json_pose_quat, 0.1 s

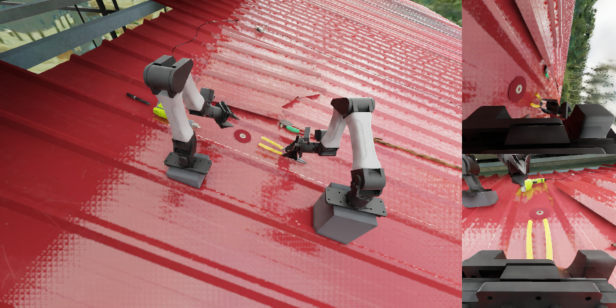R 320 -92 -56, 7 96 -27, 99 -9 -7, 49. L 288 199 120, 63 -54 -55, 29 -50 82, 46. Camera -421 19 717, 63 18 -75, 27 -96 0
{"right": {"position": [0.320, -0.092, -0.056], "rotation": [0.425, -0.604, -0.522, -0.427], "gripper": 0.049}, "left": {"position": [0.288, 0.199, 0.120], "rotation": [0.408, 0.831, 0.291, 0.239], "gripper": 0.046}}

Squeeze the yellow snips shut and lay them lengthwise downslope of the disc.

{"right": {"position": [0.309, -0.087, -0.064], "rotation": [0.447, -0.604, -0.515, -0.414], "gripper": 0.006}, "left": {"gripper": 0.045}}
